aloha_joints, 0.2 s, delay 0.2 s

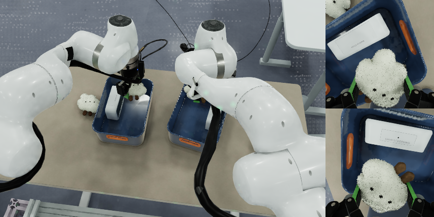R joints 31 27 -9 -88 7 115 113, 629 -129 127, 0 1 -100, -100 3 0, 79. L joints -27 22 3 -92 -3 115 -85, 611 124 126, 0 0 -100, 90 -44 0, 78. Camera -84 -86 1064, 55 7 -83, 13 -99 0
[-0.472, 0.390, 0.059, -1.612, -0.057, 2.012, -1.480, 0.87, 0.534, 0.463, -0.155, -1.544, 0.115, 2.009, 1.971, 0.88]

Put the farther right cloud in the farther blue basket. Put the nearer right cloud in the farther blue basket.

[-0.473, 0.392, 0.058, -1.604, -0.054, 2.004, -1.485, 0.41, 0.536, 0.471, -0.156, -1.532, 0.110, 2.001, 1.982, 0.43]
